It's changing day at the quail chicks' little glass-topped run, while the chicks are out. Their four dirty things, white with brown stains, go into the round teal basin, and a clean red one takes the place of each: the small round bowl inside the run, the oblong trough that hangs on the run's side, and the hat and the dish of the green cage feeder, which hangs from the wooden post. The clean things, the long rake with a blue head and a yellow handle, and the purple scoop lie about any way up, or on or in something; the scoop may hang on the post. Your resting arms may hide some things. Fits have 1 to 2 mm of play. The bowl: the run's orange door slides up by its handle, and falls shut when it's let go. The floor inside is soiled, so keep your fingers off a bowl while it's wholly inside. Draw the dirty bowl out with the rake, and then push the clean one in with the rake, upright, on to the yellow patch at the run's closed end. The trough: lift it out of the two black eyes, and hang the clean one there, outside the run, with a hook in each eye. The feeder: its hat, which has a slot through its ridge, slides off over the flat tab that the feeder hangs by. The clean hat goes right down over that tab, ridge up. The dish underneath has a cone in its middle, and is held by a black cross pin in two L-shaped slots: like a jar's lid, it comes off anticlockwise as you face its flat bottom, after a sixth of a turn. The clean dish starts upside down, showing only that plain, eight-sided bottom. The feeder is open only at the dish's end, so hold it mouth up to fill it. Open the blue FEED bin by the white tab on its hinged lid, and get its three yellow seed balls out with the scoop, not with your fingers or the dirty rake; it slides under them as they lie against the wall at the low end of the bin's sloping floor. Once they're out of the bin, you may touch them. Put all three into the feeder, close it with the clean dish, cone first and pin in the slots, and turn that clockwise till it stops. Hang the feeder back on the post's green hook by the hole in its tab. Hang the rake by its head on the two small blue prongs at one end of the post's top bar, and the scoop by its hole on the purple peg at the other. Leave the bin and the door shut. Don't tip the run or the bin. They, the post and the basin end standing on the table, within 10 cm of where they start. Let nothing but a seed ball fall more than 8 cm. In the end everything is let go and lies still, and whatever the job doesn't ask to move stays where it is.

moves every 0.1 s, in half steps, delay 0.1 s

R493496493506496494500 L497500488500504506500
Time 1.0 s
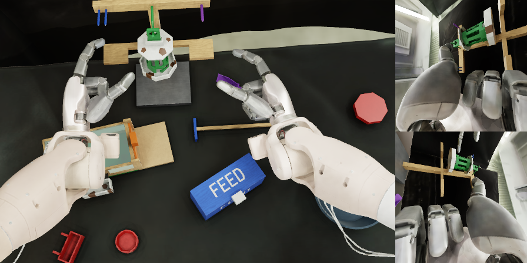C571 R521718355407494535471454416095e605678267 L469705355579487560445528579098e412671246

R485494489513490491500 L496498478499508510500
R470486478524480482500 L486496453496518522500
R457480466534470471500 L483494430495528534500e442460445
R451482462539466467500 L473490416497532540495e437450429
R447486462541466467500e491490511 L470494401495536544495
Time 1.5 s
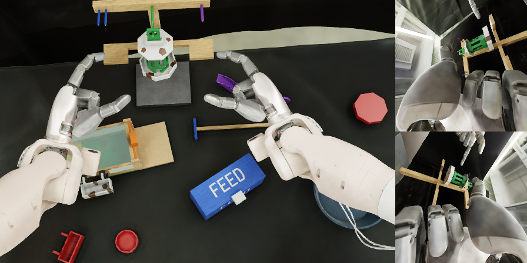C571 R513715348402506517482478404095e604675269 L467704342589506544455520587097e404664239

R445494460543466467500e485494513 L470490399494538548500
R447504460541466467500 L472490399494538548500
R447508462543464465500 L472490401496538546500
R447514462543464465500 L472490401496538546500
R445516460543466467500 L471500405496534548500
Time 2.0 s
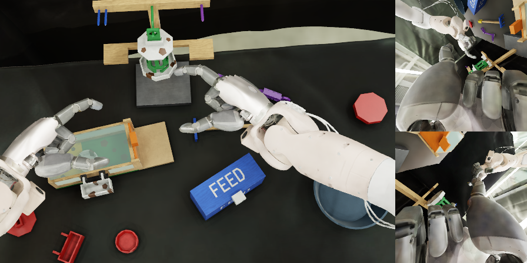C571 R497717336409541491520523405095e597669275 L460702310585552504489511599094e392648217

R445514460543466467500e466480521 L469510411500532548500
R445514462541466465500e464476521 L468530423504530550500
R445516460541466465500 L467548433508524553500
R445516460543464465500 L466566443512520553500
R445514460543464467500 L464582449516520555500
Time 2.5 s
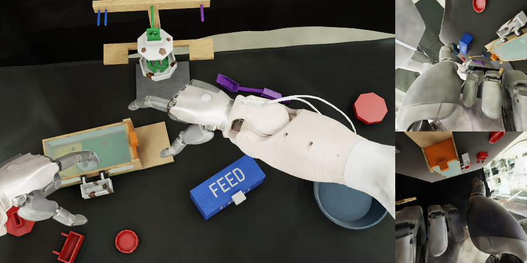C571 R482722324433573487560544434095e586661281 L452714289547587489511506599094e390645203

R445514460541466467500 L466588451516518555500
R445516460541464465500 L466588453518518554500
R445524460543464465500 L468586453518518552500
R445530460543466465500 L470584453516516551500
R445540458543464465500 L475568462513514543500
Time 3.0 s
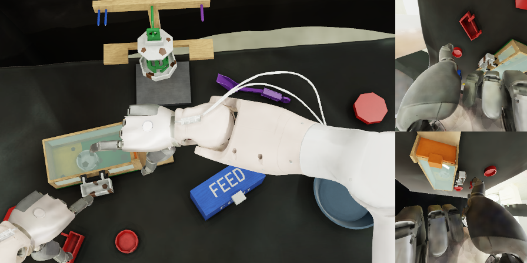C571 R469728314460592501588539473095e570651285 L443736277500600500526500596094e390646199

R445548460543464465500 L480556468509512535500
R451546462536470471500 L488538479506508523500
R458540469530474476500e441518487 L495522488503506512500
R472528480519482483500e468526493 L496510494502502506500
R483516485511492491500
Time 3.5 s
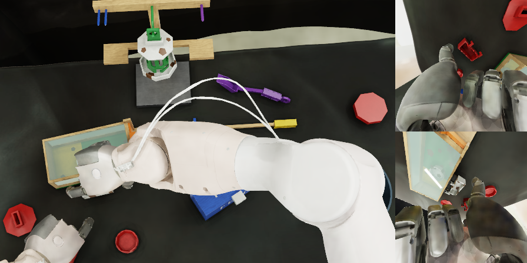C571 R456739305482595525598516510095e549649283 L439747271476597508534501594094e390648202

R494506496506496494500
R500502500
Re506508502
Re506508502
hold
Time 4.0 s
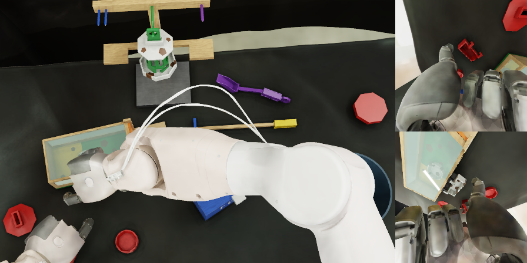C571 R455741303484595528598512514095e547651283 L439747271476597508534501594094e390648202

hold
hold
hold
R496510500502500502489
R494522500502498502489
R494532502502498502493
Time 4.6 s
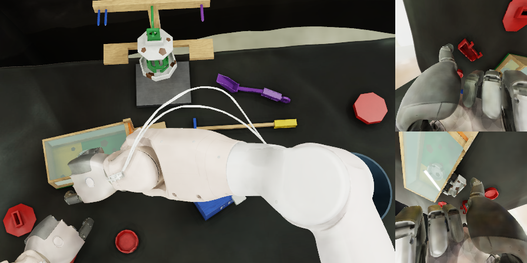C571 R454742303484594529598513514086e547653283 L439747271476597508534501594094e390648202

R494540504e502552496
R496532504e506552494
R500524504
R500512502500498500465
R500504498500498500465
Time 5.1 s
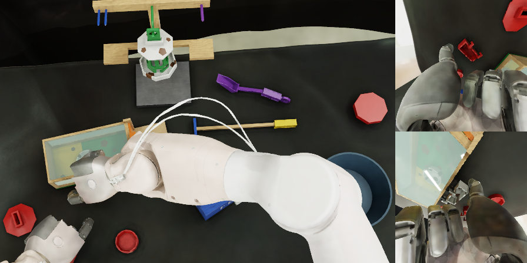C571 R453750305483594530598514514071e546661281 L439747271476597508534501594094e390648202

R500500500500500498486
R500500500500500498486
R500502498500500500486
R500486500
R500472500
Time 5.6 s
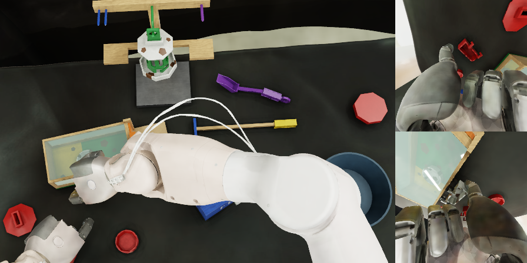C571 R453749304483594530598513515062e546661281 L439747271476597508534501594094e390648202

R500468500e519492508
R502468500e522496506
R502484500
R500496502
hold
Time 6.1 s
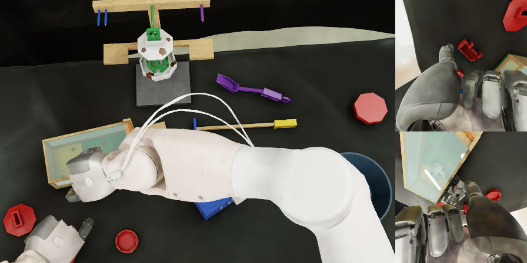C571 R453743304483594530598513515062e550659283 L439747271476597508534501594094e390648202

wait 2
R513496491
R527490484496502500490
R557480470492504501490
R580470454488504501490
R592468451486506501490
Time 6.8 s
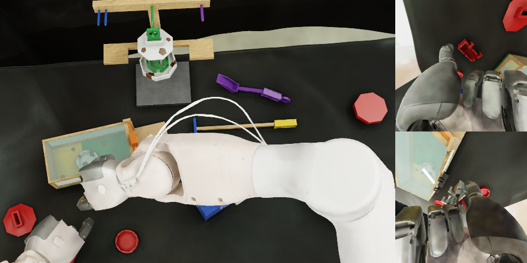C571 R462740298483595525598514513062e560655284 L439747271476597508534501594094e390648202

R596466449486508503490
R602472460488512499490
R605478470490514497490
R610486485492520495490
R613492497495526492490
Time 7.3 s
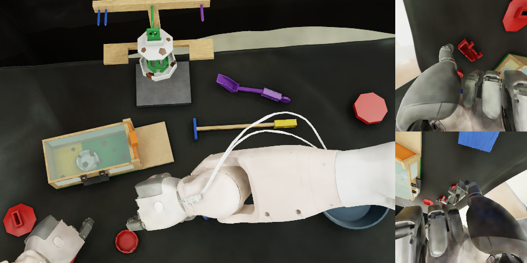C571 R490733286486598516599514502062e588647282 L439747271476597508534501594094e390648202

R616496505497530490490
R617500511497532488490
R617500511497532488490
R617500511499532488490
R617500513499532488490
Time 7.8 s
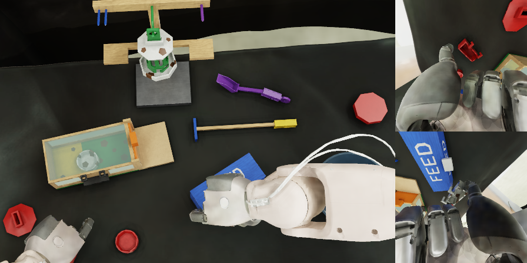C571 R522732287501599515596503474062e612642268 L439747271476597508534501594094e390648202

R617500511497532490490
R618500509497532490490
R617500511499532488490
R615502511499532488490
R616502509497532490490
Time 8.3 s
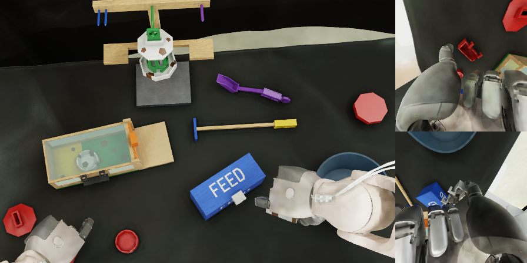C571 R555733290517598510584491446062e631645244 L439747271476597508534501594094e390648202

R613502515496536496490
R611504523498540504490
R606510531499544514490
R599512538500548522490
R583514537502544526490
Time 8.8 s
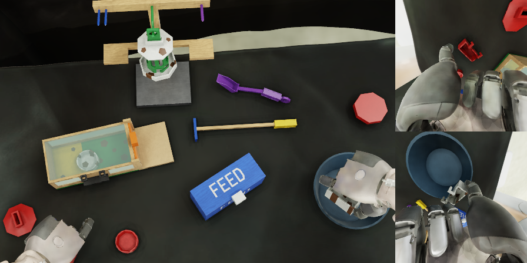C571 R585734297515599501558492419062e637657220 L439747271476597508534501594094e390648202

R572516534502540524490
R548530524501526516490
R527542514501514510490
R511556507500506504490
R502568502
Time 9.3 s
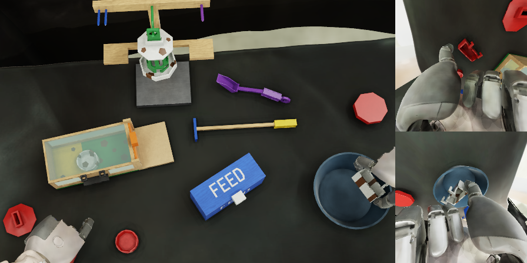C571 R599743303499600500536500407062e637659217 L439747271476597508534501594094e390648202

R500550500
R500530500
R500514500500500500518
R500502500500500500518
R500500500500502500510
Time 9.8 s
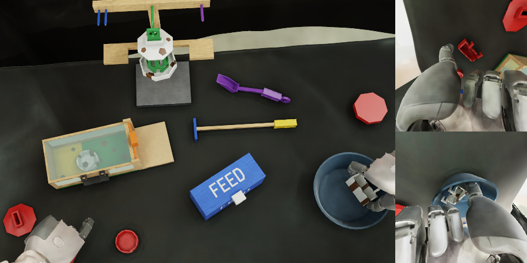C571 R599753303499600499536500407073e637652229 L439747271476597508534501594094e390648202

hold
hold
hold
L496510502500500500490
L494522502498500500490
L494534502498500498493
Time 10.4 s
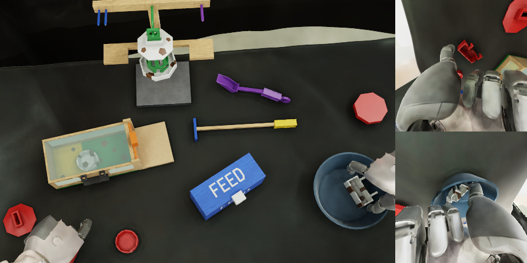C571 R599753303499600499536500407074e637652229 L438749271476597508534501594085e390648203

L492540501
L494532502
L498522502
L500512500498500500465
L500504500498500500465
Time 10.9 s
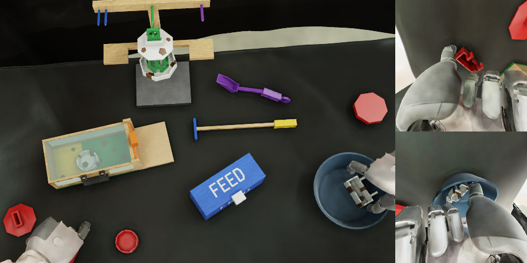C571 R599753303499600499535500406074e637652229 L436757272477597507534502594070e390650209

L500500500500502500487
L502500500500502500486
L502500500500500500486
L500484500
L500466500
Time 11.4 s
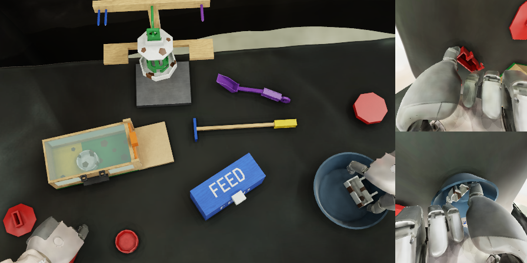C571 R599753303499600499535500406074e637652229 L437755271477597506534502594061e390650208

L498464502
L498468502
L500482502
L500496502
hold
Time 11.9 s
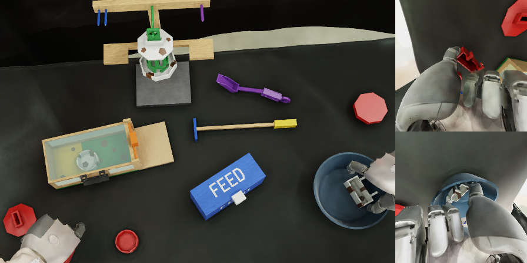C571 R599753303499600499535500406074e637653228 L436749272477597506534502594061e390648203

hold
R500480502 L503496510500508500490
R500462504 L509494519500516500490
R500442506 L517486537502532500490
R500428506 L524480556502546500490
R484444521502504504493 L529478566502554500490
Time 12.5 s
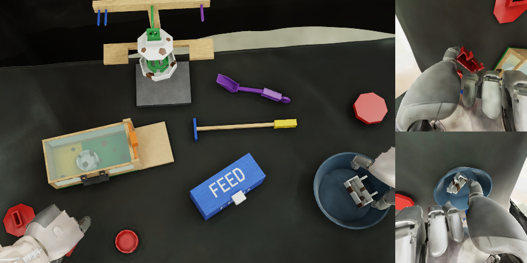C571 R599740304499600499535499406074e637655223 L440747279479597512555502584061e391648210

R467464534500506506493 L532476573502560500490
R441478558499510508480 L534474575502562500490
R422486578499514510483 L534474575502562500490
R417498584497514510484 L531478567502554500490e535474591
R417514580497514510489 L527482558502548500490e539468587
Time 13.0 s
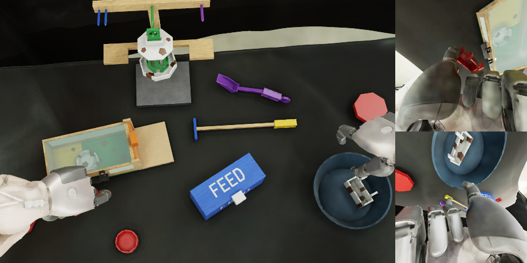C571 R584735319490600499525501403047e633647238 L447741297488597522589501546061e395647227

R418536576497512510500 L519494544502534502490
R418552574497512512500 L514512525500520500490
R427554564497512510500 L507522509498510500490
R435552555497510508500 L504528500e522488532
R455538539500506506500 L500518500e520476528
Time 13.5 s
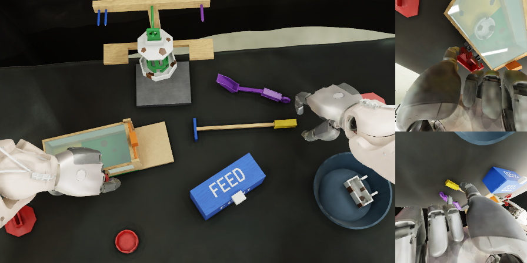C571 R562746341479598499510501401039e615647267 L450744304493597524597501525061e402644241

R472524522500502504500
R487510509
R494502500
hold
hold
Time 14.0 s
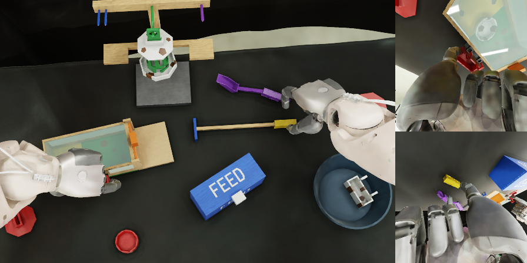C571 R559749344478597498509501400039e610651271 L450744305493597524597501524061e404642244

hold
L502504498
L502508498500498502490
L500512498
L500516498e520482524
L500516498e526478530
L500512502
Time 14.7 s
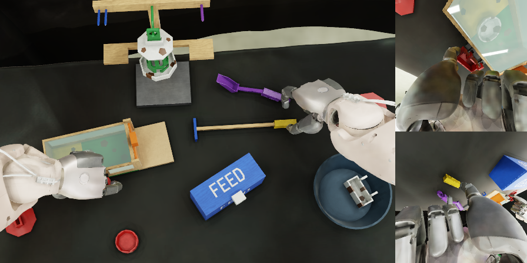C571 R559749344478597499509501400039e610651271 L451747304492597524597502526061e406641246

L500506500
hold
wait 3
L498506500
L500510500
L502504500500500500520
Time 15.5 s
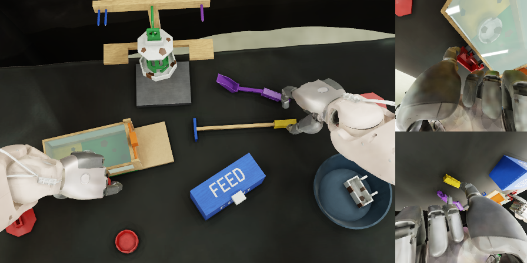C571 R559749344478597499509501400039e610651271 L450749305491597524597502526061e408640249

L500498500500500500520e517480515
L500498500500500500511e517480515
hold
hold
hold
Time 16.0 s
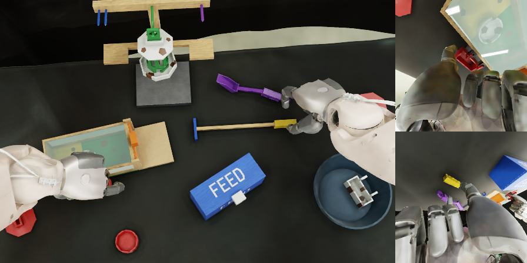C571 R559749344478597499509501400039e610651271 L451749305492597524597502526075e410638250

hold
hold
hold
hold
R498510500500500500494
R494520500500502500494
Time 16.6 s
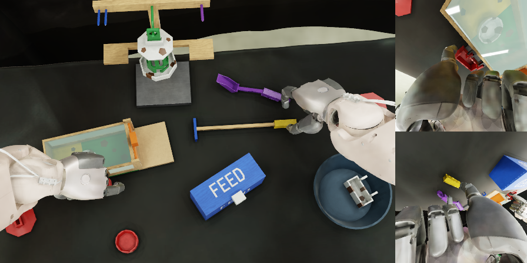C571 R559750344478597499509501400037e609651272 L450749305491597524597502525075e410638250

R492532497500502500494
R490540497
R492532497
R494522498
R498514500500500502488
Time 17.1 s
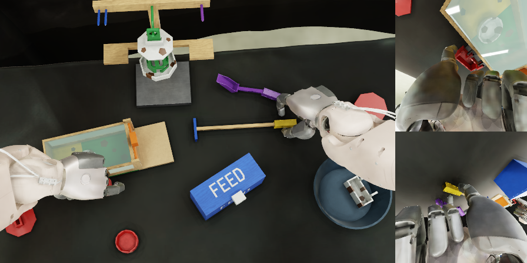C571 R557758343478598499508501400029e606656274 L450749305491597524597502526075e410638250

R498508500500500502488
R500502500500500500481
R500500500500500500485
R500500500500500500492
R500500500500500500493
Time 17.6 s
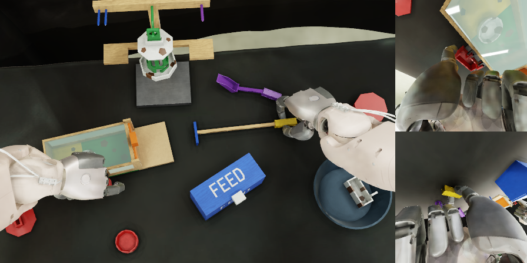C571 R556759343477597499509501400010e605657274 L450749305491597524597502526075e410638250

R500500500500500500493
R500484500
R500466500
R502464502
R502468500
R502484500
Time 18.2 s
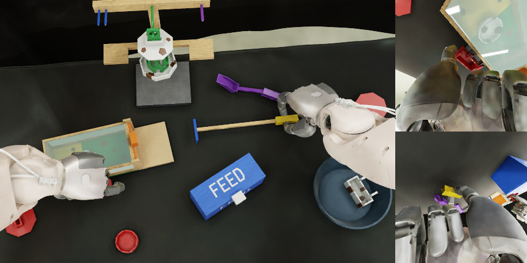C571 R556753343477597499509501400010e607653273 L450749305491597524597502526075e410638250

hold
hold
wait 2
R484498497 L500486496
R468496495500496498493 L503470492
R434492493502492496493 L503452492
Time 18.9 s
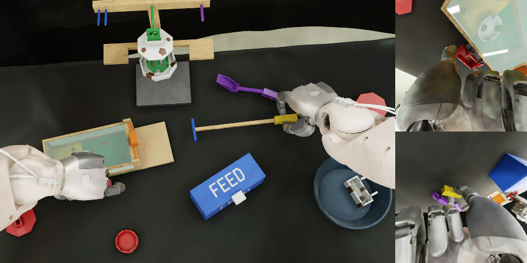C571 R553751343478598499510501400010e606652274 L451746304492597524597502525075e410636249

R405488488502492494493 L503440492500496500500e497448482
R403488488501492492493 L508454505498480496500e505458490
R411488489502490494493 L517470517498466494500
R436492493502494496493 L520484526497454492495
R462496497500496498493 L523490534495444490495
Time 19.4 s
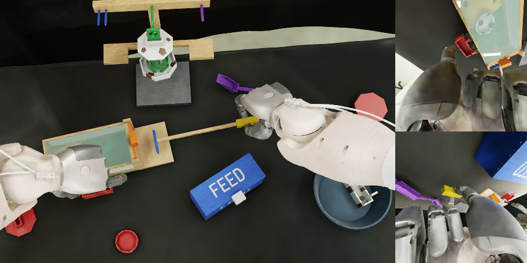C571 R532749340483599499517502401010e598651279 L454736305491597521590499544075e409629246

R484498499 L528494532495442490494
L528494532495442490500
L528494532493442489495
L528494532493442489500
L528494532495442490495
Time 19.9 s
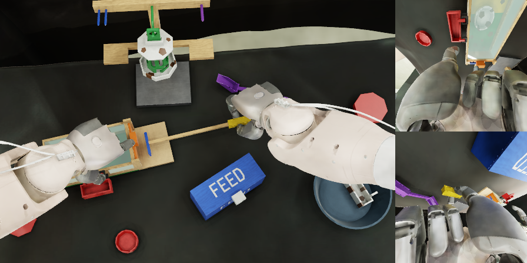C571 R528748340484599499518502402010e595651280 L462733316493599509546495589064e410632249

L528494532495442490500
L528494532495442490500
L528494532495444490500
L526494530495450490494
L524496526495456492494
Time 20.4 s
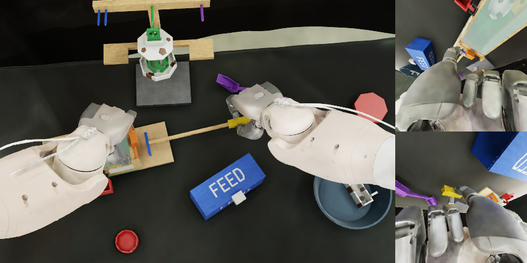C571 R528749340484599499518502402010e595651280 L469731325500600503496497600058e414635254

L517498517496470494500
L509498509498482496500e525486516
L504498504500492498500e519482512
L502498504
hold
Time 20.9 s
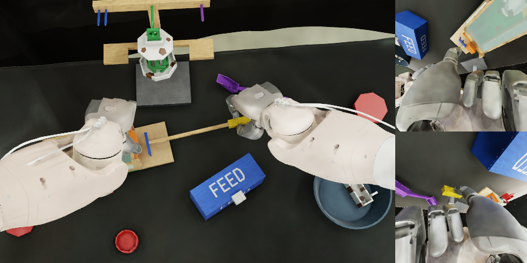C571 R528749340484599499518502402010e595651280 L472730328504600502476499597054e419635258

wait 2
L502512500500500500492
L502526500498500500492
L500538498498500500494
L502542498e528502520
L502536498e532494521
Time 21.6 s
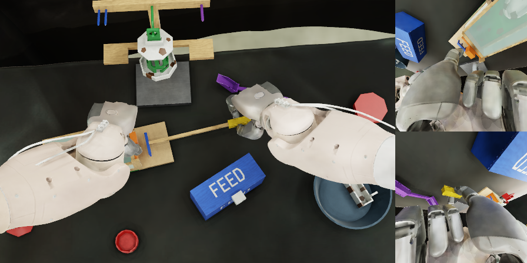C571 R528749340484599499518502402010e595651280 L472737328504600501475500597043e421638260

L502522502
L500512500500500500467
L500504500500500500467
L500500500500500500488
L500500500500500500488
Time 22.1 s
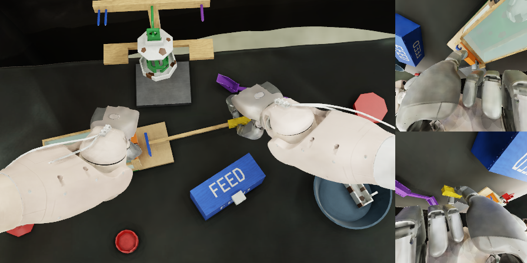C571 R528749340484599499518502402010e595651280 L472741328504600501476500597023e425636262

L500500500500500500488
L500486500
L500474500
L500460500e514452499
L500450500e518440497
L500458500
L500472500
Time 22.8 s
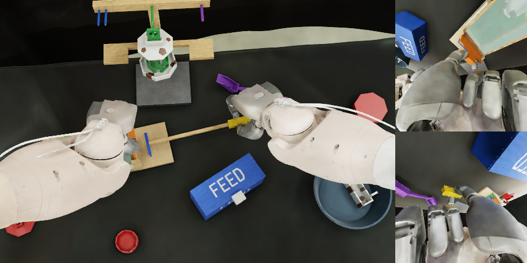C571 R528749340484599499518502402010e595651280 L472731328504600501476500597023e427629261

L500486500
L500496502e512488503
Le512488503
hold
hold
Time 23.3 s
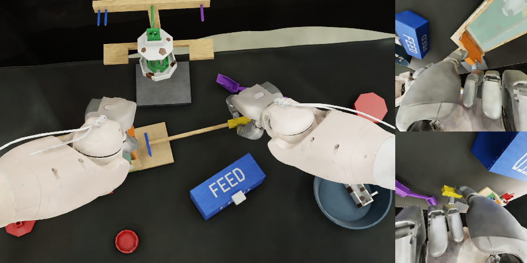C571 R528749340484599499518502402010e595651280 L472729328504600501476500597023e428626261

hold
R488500497498502500493
R476502494
R457502489
R441502485498500500493 Le528478506
R429500482 Le533474509
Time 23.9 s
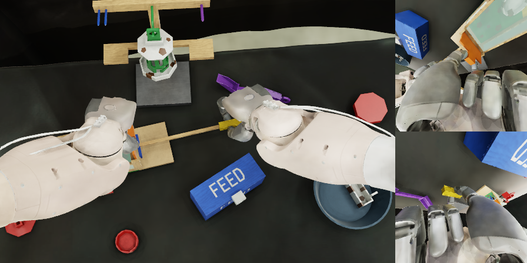C571 R521749338484599498517501401010e591652281 L472729328504600501475500597023e428625261

R423500482
R421500480
R423500480
R423502482e437498511 Le538474507
R423502480e431496509 Le540474507
